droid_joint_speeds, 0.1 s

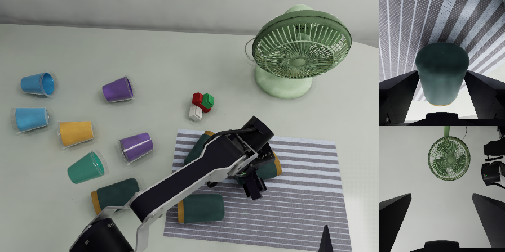R joints 3 3 1 0 1 -4, 242 -282 224, 100 3 -3, -4 100 -7, 88. L joints -44 150 128 -42 8 22, 414 -145 33, 21 -40 -89, 92 39 5, 69. Camera 146 -9 744, 47 5 -88, 9 -100 0

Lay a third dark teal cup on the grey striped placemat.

[0.00, 0.00, 0.00, 0.00, 0.00, 0.00, 0.00, 0.03, -0.04, -0.05, 0.06, 0.06, 0.01, 0.00]
